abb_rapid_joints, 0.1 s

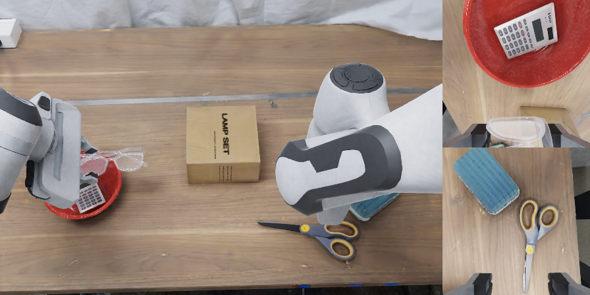R joints 20 4 -7 -148 0 152 152, 434 -154 142, 0 0 -100, -100 9 0, 48. L joints 21 14 -9 -134 -52 131 2, 493 266 145, 8 -61 -78, 99 11 2, 44. Camera 11 43 874, 57 -2 -82, -4 -100 0
T_ROB_R: MoveAbsJ [20.2,4.0,-7.3,-148.2,0.3,152.3,152.4], vmax, fine, tool0;
T_ROB_R: g_MoveTo 48.1;
T_ROB_L: MoveAbsJ [20.7,14.1,-9.1,-134.1,-51.6,131.5,1.8], vmax, fine, tool0;
T_ROB_L: g_MoveTo 43.6;

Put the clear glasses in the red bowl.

T_ROB_R: MoveAbsJ [20.6,6.6,-6.8,-148.9,2.4,155.3,154.4], vmax, fine, tool0;
T_ROB_R: g_MoveTo 49.7;
T_ROB_L: MoveAbsJ [22.8,19.2,-6.5,-128.5,-46.5,127.7,2.4], vmax, fine, tool0;
T_ROB_L: g_MoveTo 36.5;
